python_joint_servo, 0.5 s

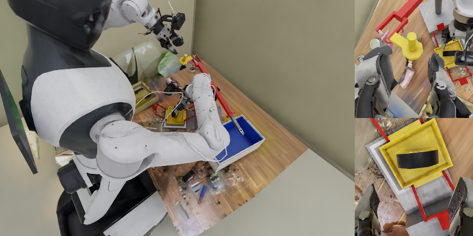R joints -17 -71 7 -75 -36 -57 51, 394 35 126, -17 42 -89, 91 42 2, 94. L joints 20 -34 -47 -118 13 -12 -71, 452 132 424, 48 -51 -71, -85 -48 -23, 42. Camera -6 -477 919, 35 47 -81, 80 -60 0
right.servo_j([-0.298, -1.246, 0.116, -1.308, -0.624, -0.990, 0.894])
right.gripper.move(0.094)
left.servo_j([0.355, -0.596, -0.828, -2.056, 0.227, -0.204, -1.246])
left.gripper.move(0.042)

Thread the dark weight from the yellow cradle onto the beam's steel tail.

right.servo_j([-0.102, -1.351, -0.180, -1.194, -0.616, -1.000, 0.634])
left.servo_j([0.313, -0.572, -0.777, -2.056, 0.212, -0.197, -1.216])
